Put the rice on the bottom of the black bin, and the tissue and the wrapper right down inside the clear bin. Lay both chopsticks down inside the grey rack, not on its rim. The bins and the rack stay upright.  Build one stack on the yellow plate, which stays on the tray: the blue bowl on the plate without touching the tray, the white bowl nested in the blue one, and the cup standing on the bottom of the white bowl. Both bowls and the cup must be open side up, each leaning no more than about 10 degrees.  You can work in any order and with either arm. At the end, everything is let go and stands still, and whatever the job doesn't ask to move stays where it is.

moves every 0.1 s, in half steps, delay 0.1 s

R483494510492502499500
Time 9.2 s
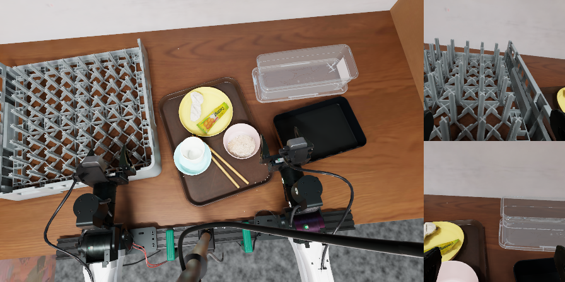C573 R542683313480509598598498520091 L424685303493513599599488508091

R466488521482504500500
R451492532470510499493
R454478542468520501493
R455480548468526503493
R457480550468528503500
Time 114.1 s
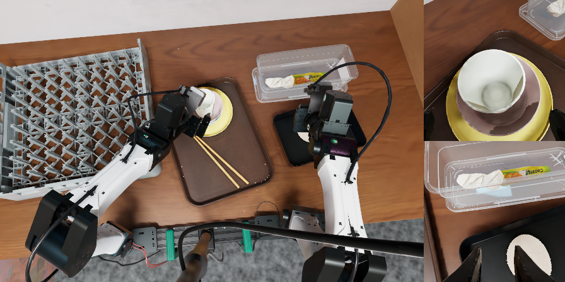C573 R563686332502572569600500497025 L483691334538565566583507445089

L524456456506546521500
L535468465506550521494
L539472471506552521494
L539474471506552521494
L537478469504552520500
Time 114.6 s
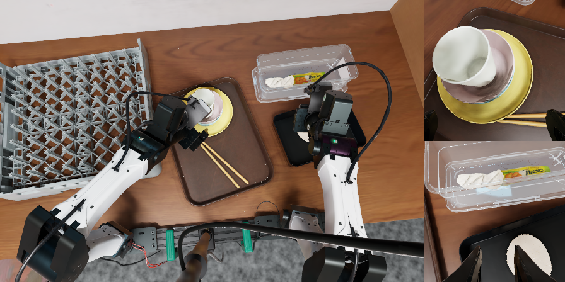C573 R563686332502572569600500497025 L485692324541575551563517425083

L537480469504552520500
L537480469502554520500
L539480469502554518500
L539480469504554518500
L537480467504552518493
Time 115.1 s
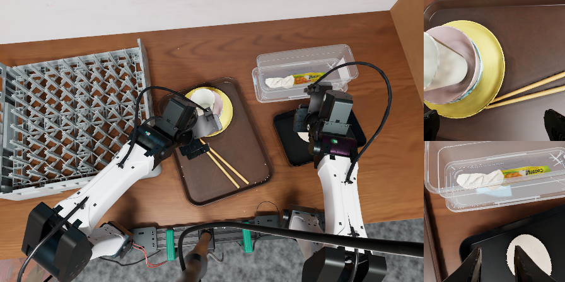C573 R563686332502572569600500497025 L489693315539585535533522408081

L535482467502552518493
L535482469502552518495
L535484469502552518500
L535484469502552518500
L533486471502550518500
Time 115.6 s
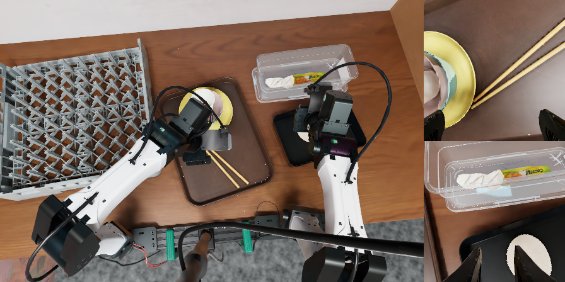C573 R563686332502572569600500497025 L493695306532593519499521402073

L531488473502548518495
L529488473502548520495
L527490472502548520495
L528490475502548520500
L527494474502548520500
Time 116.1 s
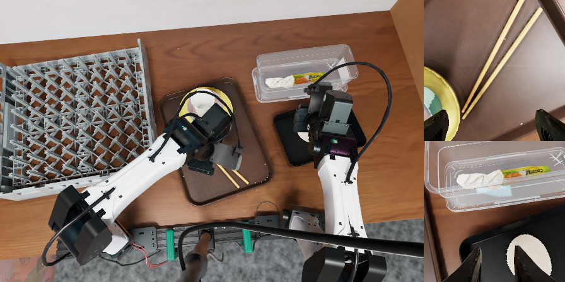C573 R563686332502572569600500497025 L497696297519598507466513407066

L527498474502546520500
L527504472502546520495
L524508476500544518495
L519504486501532512500
L513506495501522508500
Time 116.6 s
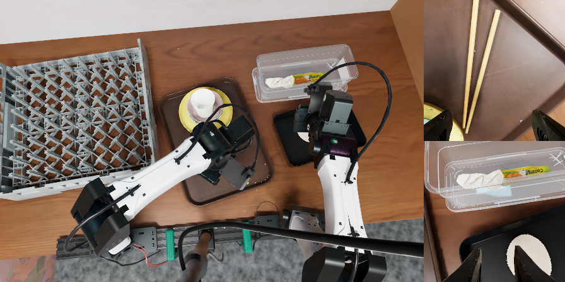C573 R563686332502572569600500497025 L500700290505600501439504421062

L508506497502514504500
L506506497500510504500
L503508494498508504500
L501512494498508504500
L499514492498508504500
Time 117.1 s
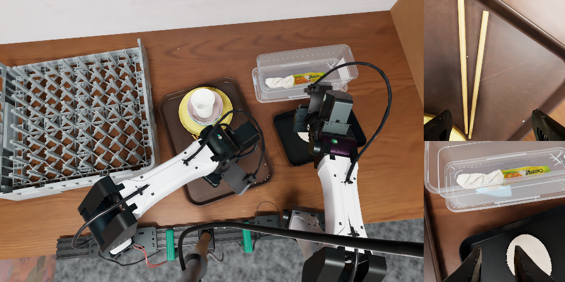C573 R563686332502572569600500497025 L500702290502600502434502425062

L497518490495506506500
L497516492495504506500
L499514494496504504500
L499510494
L499508494
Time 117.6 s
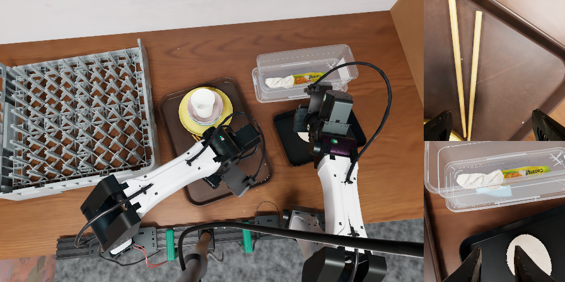C573 R563686332502572569600500497025 L500703289499600501433500426062

L500506496
L500506496
L500506496
L500506496
L500506496
L500504496
L500504496
L502504496
L502504496
L500504496
L500504496
L502504496
L502502496
L502502496
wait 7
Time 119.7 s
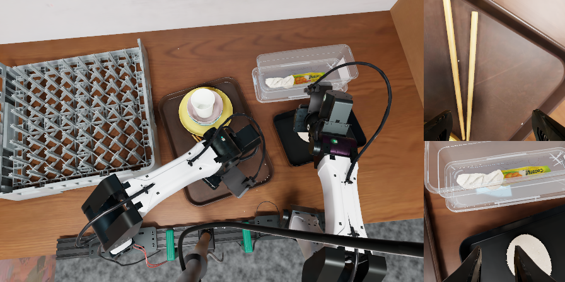C573 R563686332502572569600500497025 L500704288498600500432499427062

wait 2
L523512514500498496500
L545526530503494494500
L551524533505494494500
L551530533505492494500
L551536533505490492500
L547540533503490494500
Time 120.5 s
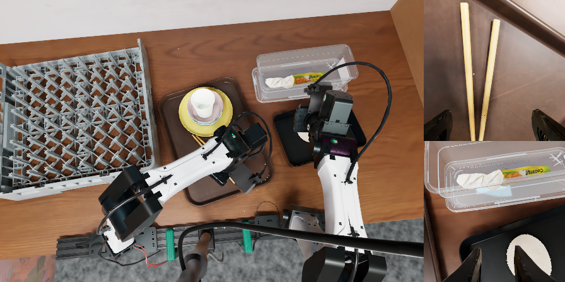C573 R563686332502572569600500497025 L507713293500600501433500426062

L524542518500492498504
L513536511500494498500
L505530507500494498500
L496532500498494502500
L488532495498494504500
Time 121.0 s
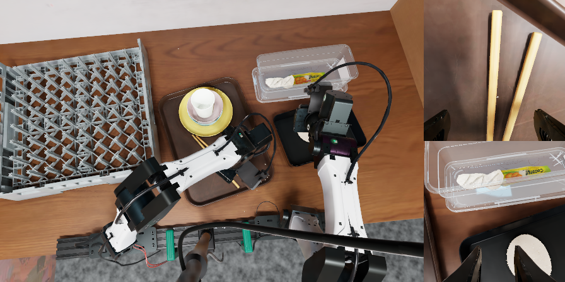C573 R563686332502572569600500497025 L511721295500600501434501425065

L490528497498494504500
L494524497498494502500
L496524500
L494524499
L494522497
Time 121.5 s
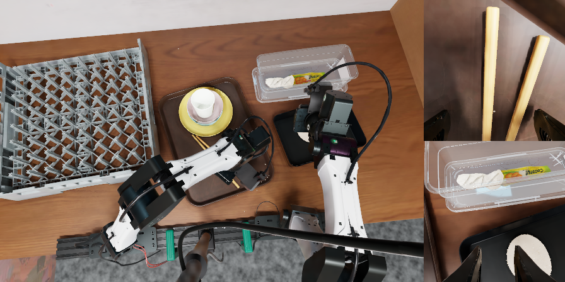C573 R563686332502572569600500497025 L510726295499600500434500425065

L494518497
L494514497
L494514497
L494514497
L494516497
L494514497
L494514497
L494514497
L494514497
L494514497
L494514497
L494514497
L494514497
L494514497
L496510500500498502500
L500504500500500500500
L500504500500500500495
L500504500500500500495
L500504502500500500494
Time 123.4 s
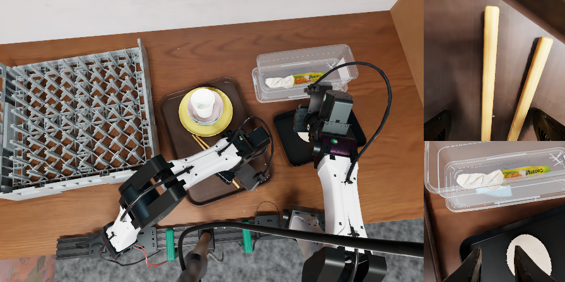C573 R563686332502572569600500497025 L510726295499600500434500425061

L502504502500500500494
L502504502500500500494
L502504502502500500494
L502504504502500500494
L502504504502500500494
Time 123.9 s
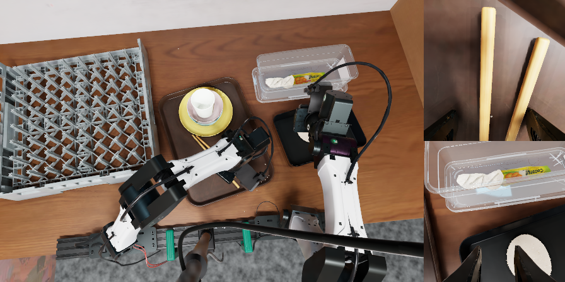C573 R563686332502572569600500497025 L510726295499600500434499425050

L502504504502500500494
L502504504502500500494
L502504504502500500494
L500504504502498500494
L500504504502498500494
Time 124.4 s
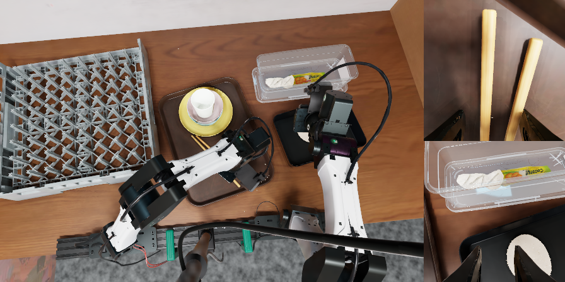C573 R563686332502572569600500497026 L510726295499600500434500425039

L500504504502498500494
L500504504502498500494
L498504504500498500494
L498504502500498502494
L498504502500498502494
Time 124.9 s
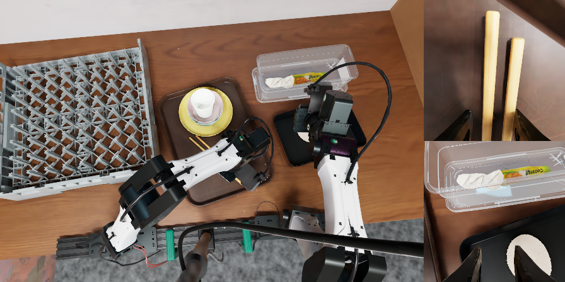C573 R563686332502572569600500497026 L511726295500600500434500425029

L498504504502498500494
L500504504502498500494
L498504504502498502494
L498504504502498502494
L498504504502498502494
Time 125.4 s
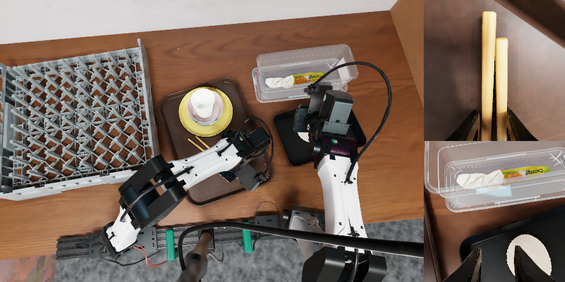C573 R563686332502572569600500497026 L511726294500600500434500425018

L497504506502498500494
L499504506502498500494
L499504506502498500494
L497504506502498500495
L497504506502498500507
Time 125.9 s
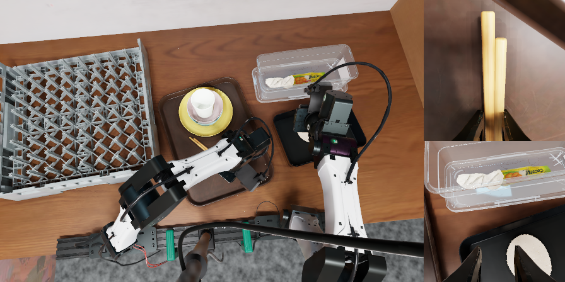C573 R563686332502572569600500497026 L511726294500600500434500425013

L497504506
L498504504
L497504506
L497504506
L497504506
L497504506
L498504504
L498504504
L498504504
L498504504
L498504504
L498504504
L498504504
L498504504
L498504504
L509458507504500496500
L523410510509500489500
L520374502509500487500
L520346496512500483500
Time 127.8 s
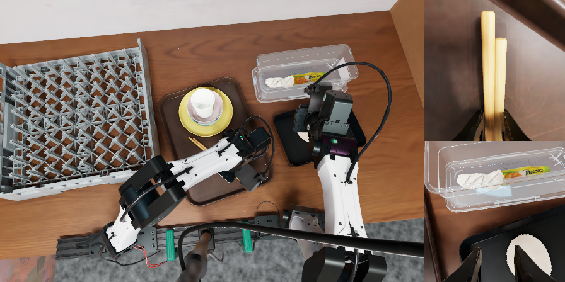C573 R563686332502572569600500497026 L510722294498600499434498425014

L489344489509494485500
L459358484505488486500
L440388496503482488500
L431412506503478488500
L423434511501476490500
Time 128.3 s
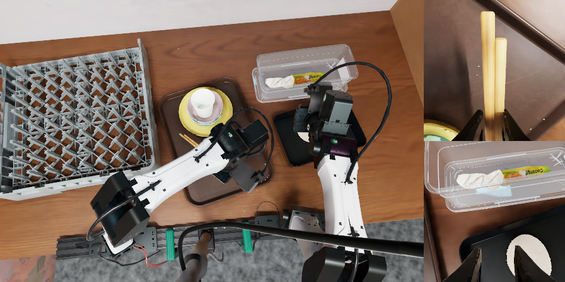C573 R563686332502572569600500497026 L503700292503600502439503421013

L419444510499476492500
L419446510499476490500
L419448510499476490500
L417450508499476490500
L417452506499478490500
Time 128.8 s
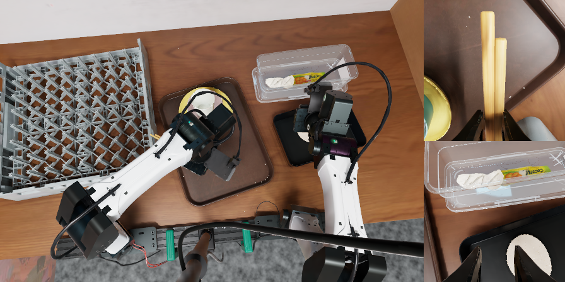C573 R563686332502572569600500497026 L486693296505600502454504411013

L419454506499480490500
L419458506499480490500
L417462506499480490500
L417464506499482490500
L419466506499482490500
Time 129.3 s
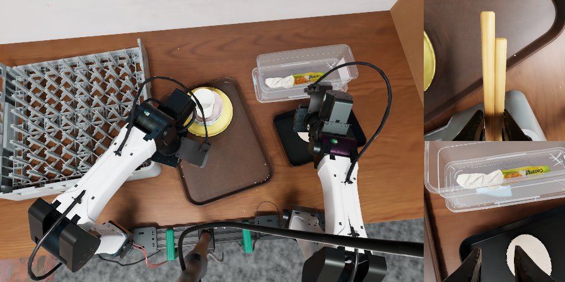C573 R563686332502572569600500497026 L468689299508600501472503404013

L419468505501482490500
L421470505501484490500
L419472505501484490500
L421474507501484490500
L421476507503484490500
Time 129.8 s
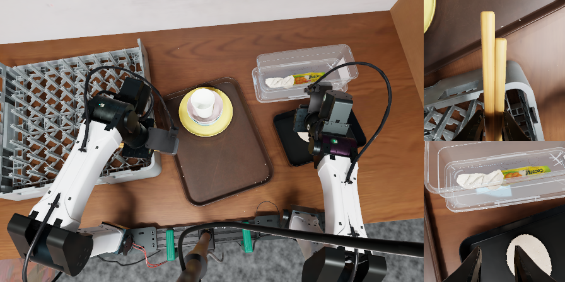C573 R563686332502572569600500497026 L450686303512599501490502401013

L425476509503484490500
L424474513505484490500
L426474519505484490500
L452474518507492493500
L454480518507494493500
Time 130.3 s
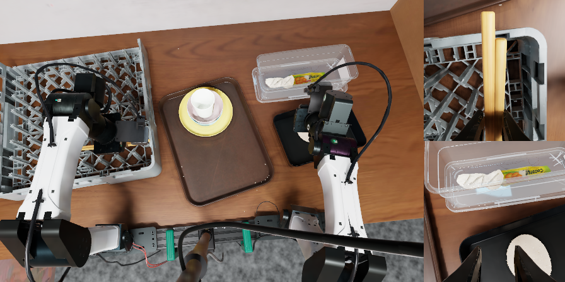C573 R563686332502572569600500497026 L433686306514599502506501400013

L454482516507492493500
L448482517507490493500
L456482516507492495500
L473480514507496495500
L483486508507498495500
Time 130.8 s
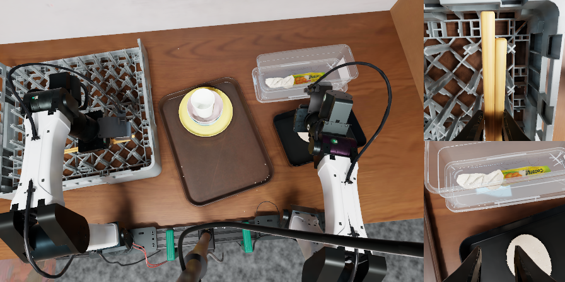C573 R563686332502572569600500497026 L424688308517599502514499401013

L491490505507500495500
L494494501504500496500
L496500500
L494506495500500496500
L495508491
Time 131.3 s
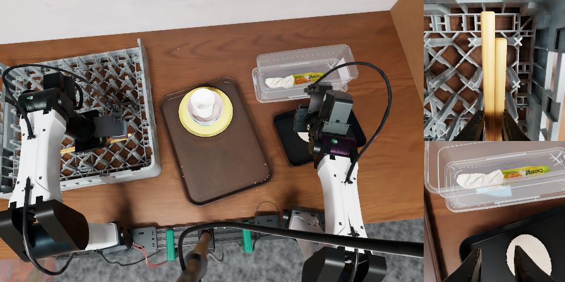C573 R563686332502572569600500497026 L422689309518598503515500401013

L495508493498498496500
L499502494
L498498496
L500494496
L500492496
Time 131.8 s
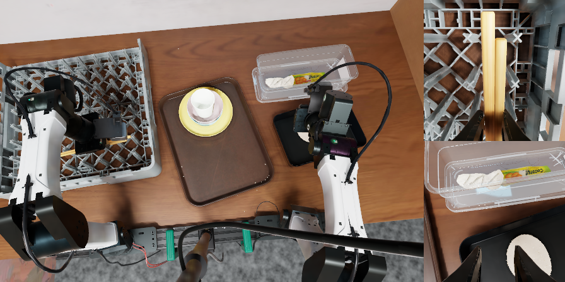C573 R563686332502572569600500497026 L421691308518598501516498401013

L500492496
L500492496
L500492496
L502492496
L502492498
L502492498
L502492498
L502492496
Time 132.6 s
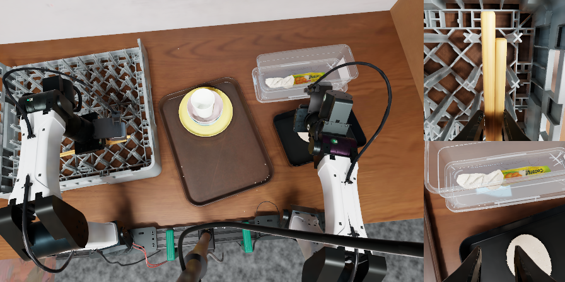C573 R563686332502572569600500497026 L421691308519598502516499401013

L502492498
L502492498
L500520500
L500546502
L500564498
L503562494498502498500
L503542494
L502532496
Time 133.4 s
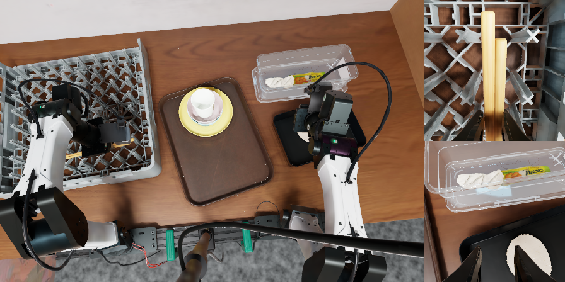C573 R563686332502572569600500497026 L421703308519598502516499401013

L500528500
L500530498
L502526496
L502520496
L502516498
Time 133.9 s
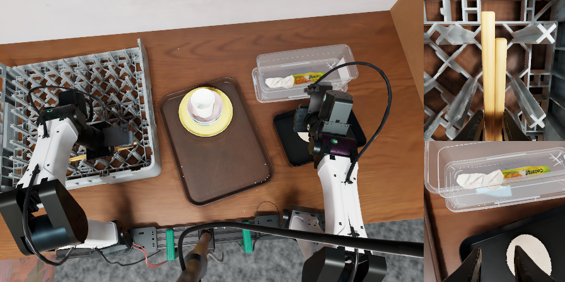C573 R563686332502572569600500497026 L421709308519598502516499401013

L502516498
L502516498
L502516498
L500510500
L500504500
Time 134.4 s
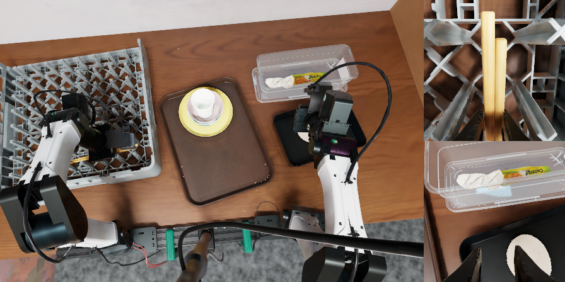C573 R563686332502572569600500497026 L421712308519598502516499401013

L502500500
hold
hold
L500500500500500498514
L500500500500500498507
hold
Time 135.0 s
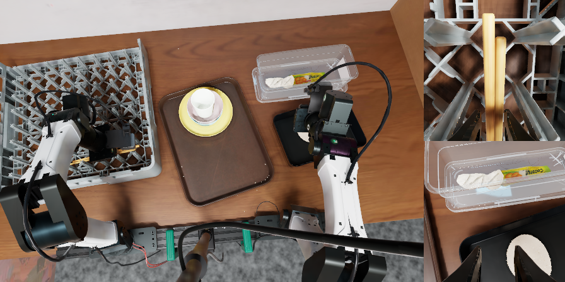C573 R563686332502572569600500497026 L421712308519598502516499401017

hold
hold
hold
hold
L497456510506500503500
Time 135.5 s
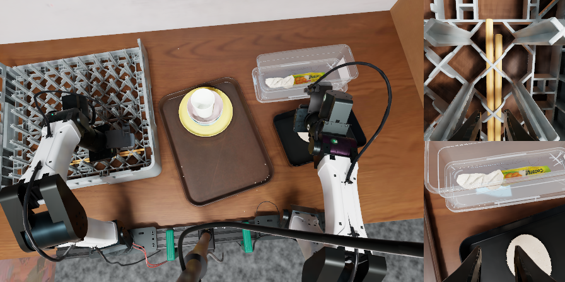C573 R563686332502572569600500497026 L421712308520598502516499401017

L496412520512500503500
L496378522514500505500
L494362524518500506500
L497378516518500506500
L497400508516500505500
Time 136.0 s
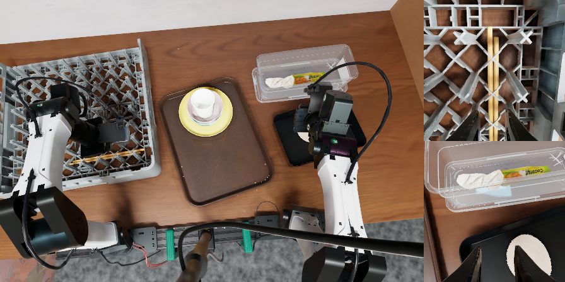C573 R563686332502572569600500497026 L421695309520598503516500401019

L500440502510500503500
L500468504506500503500
L500484502
L500490500502500500500
L500496498500500500500
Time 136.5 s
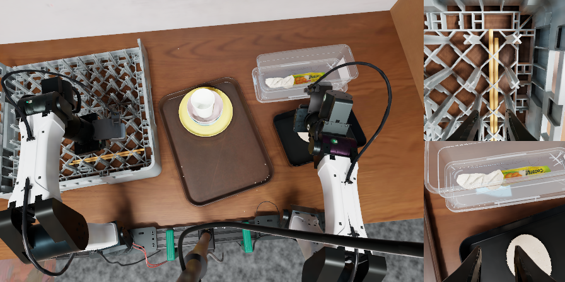C573 R563686332502572569600500497026 L421691308520598503516500401019

L500496498
L500496498
L500496498
L500496498
L500496498
L502496498
L500496498
L500496500
hold
L500496500
L500496500
L500496500
L500496500
L500496500
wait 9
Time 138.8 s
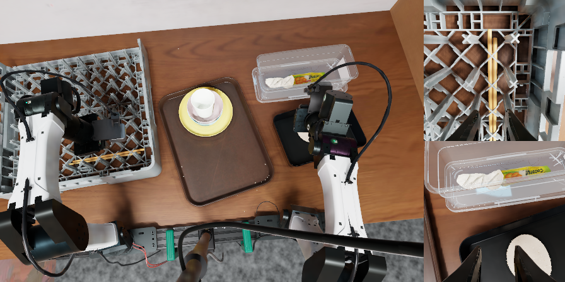C573 R563686332502572569600500497026 L421691307520598503516500401019

hold
hold
hold
hold
hold
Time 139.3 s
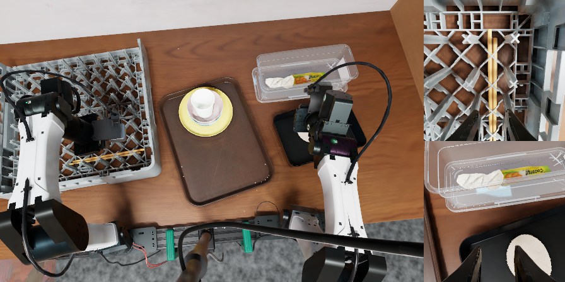C573 R563686332502572569600500497026 L421691307520598503516500401019

done
